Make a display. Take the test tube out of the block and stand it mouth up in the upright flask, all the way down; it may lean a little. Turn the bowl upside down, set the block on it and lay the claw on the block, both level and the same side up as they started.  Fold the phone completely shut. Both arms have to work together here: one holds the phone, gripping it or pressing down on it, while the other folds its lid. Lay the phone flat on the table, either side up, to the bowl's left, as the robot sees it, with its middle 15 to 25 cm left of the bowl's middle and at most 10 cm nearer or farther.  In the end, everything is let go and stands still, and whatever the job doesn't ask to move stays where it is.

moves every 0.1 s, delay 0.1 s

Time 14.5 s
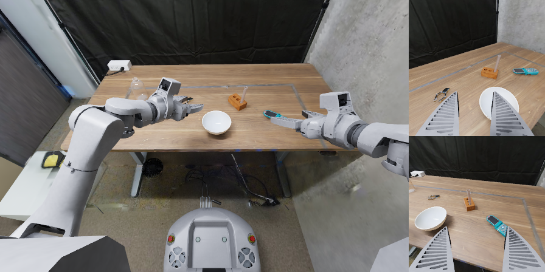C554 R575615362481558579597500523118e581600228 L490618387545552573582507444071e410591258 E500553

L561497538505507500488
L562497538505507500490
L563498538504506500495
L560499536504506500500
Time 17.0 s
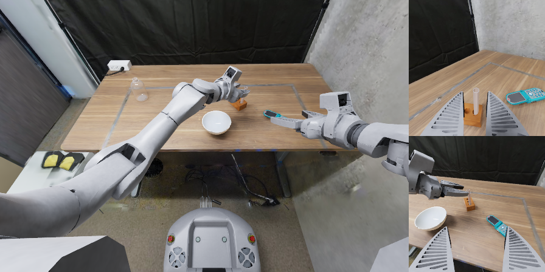C554 R575615362481558579597500523118e581600228 L546628420558546567571513430050e441582299 E500553

L510506510
L505502505500500500495
L502500502500500500495
L501500501500500500492
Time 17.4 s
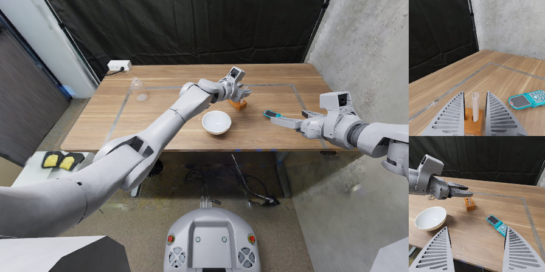C554 R575615362481558579597500523118e581600228 L549631424558546567571513430046e445579302 E500553

L500501500500500500492
L500500500500500500492
L500500500500500500492
L500500500500500500492
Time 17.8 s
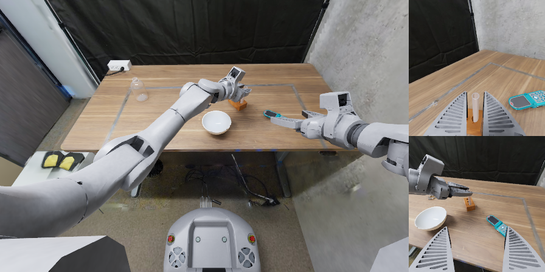C554 R575615362481558579597500523118e581600228 L550631424558546567571513430033e445579302 E500553

L500500500500500500492
L500500500500500500492
L500500500500500500492
L500500500500500500492
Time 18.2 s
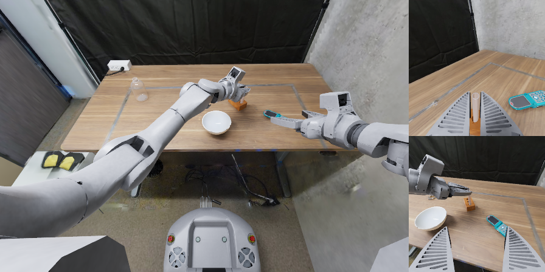C554 R575615362481558579597500523118e581600228 L550631424558546567571513430021e445579302 E500553

L500500500500500500493
L500500500500500500494
L500500500500500500495
L500496499500500500495
